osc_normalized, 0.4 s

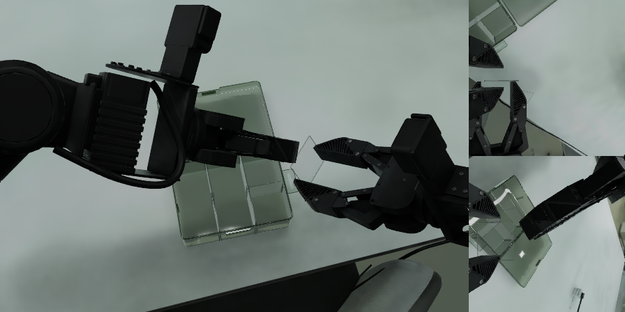R 389 -147 147, 58 58 -57, 71 -71 0, 49. L 408 -104 186, 2 -70 -71, -58 -59 56, 27. Camera 149 19 845, 37 -9 -93, -24 -97 0

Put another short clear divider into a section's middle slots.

[0.002, -0.002, 0.000, 0.000, 0.000, 0.000, 0.29, 0.001, -0.128, -0.103, 0.000, 0.016, -0.003, 0.55]
